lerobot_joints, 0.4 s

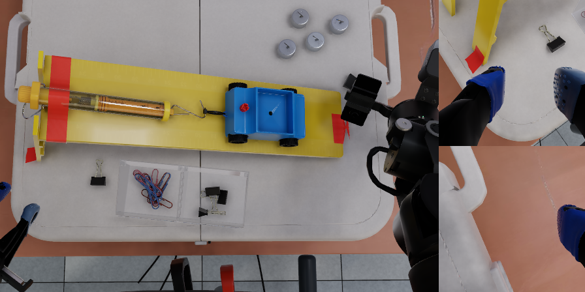R joints 29 22 -29 38 43 -21 -13, 363 -273 21, 50 -27 -82, -37 -92 8, 87. L joints 19 -46 10 89 -27 -24 -1, 222 217 94, 61 -41 -68, -56 -83 0, 37. Camera 204 -35 638, 16 3 -99, 1 -100 -2
{"right_j1.pos": 29.0, "right_j2.pos": 22.3, "right_j3.pos": -29.3, "right_j4.pos": 38.0, "right_j5.pos": 42.8, "right_j6.pos": -20.9, "right_j7.pos": -13.2, "right_grip.pos": 88, "left_j1.pos": 19.3, "left_j2.pos": -45.6, "left_j3.pos": 10.3, "left_j4.pos": 89.3, "left_j5.pos": -27.2, "left_j6.pos": -23.8, "left_j7.pos": -0.6, "left_grip.pos": 37}

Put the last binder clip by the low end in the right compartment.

{"right_j1.pos": 32.9, "right_j2.pos": 18.8, "right_j3.pos": -30.4, "right_j4.pos": 36.9, "right_j5.pos": 42.7, "right_j6.pos": -20.3, "right_j7.pos": -16.0, "right_grip.pos": 60, "left_j1.pos": 19.3, "left_j2.pos": -45.6, "left_j3.pos": 10.3, "left_j4.pos": 89.3, "left_j5.pos": -27.2, "left_j6.pos": -23.8, "left_j7.pos": -0.6, "left_grip.pos": 37}
